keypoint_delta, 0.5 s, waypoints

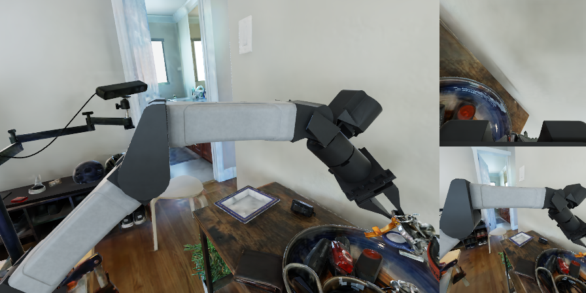R 296 260 330, 70 70 11, 70 -66 -25, 14. Camera 410, -2 31 95, 100 8 0

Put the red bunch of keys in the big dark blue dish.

R514547484514488491493507498
